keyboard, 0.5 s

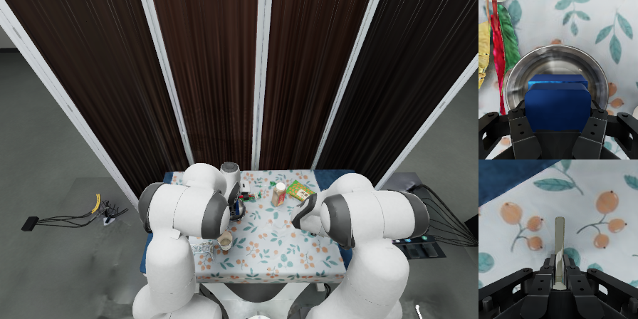R 354 1097 486, 1 100 1, -44 1 -90, 8. L -49 1056 592, -1 100 0, 11 0 -99, 59. Camera 1124, -1 75 66, 100 1 0

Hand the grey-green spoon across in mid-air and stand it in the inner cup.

R> a1 r30 x8 L> x40
